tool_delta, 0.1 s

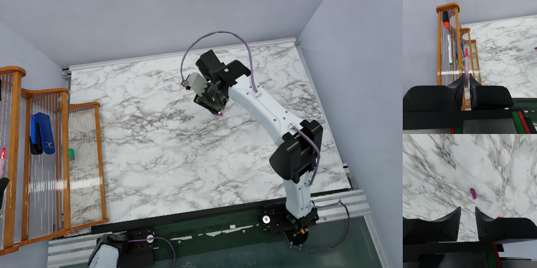R 52 665 290, -22 97 13, 43 -2 90, 38. L -440 410 9, -16 46 87, 99 12 12, 11. Camera 766, 0 96 27, 100 0 0

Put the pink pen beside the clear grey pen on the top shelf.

R513511516502506480501 L490472484510500492489
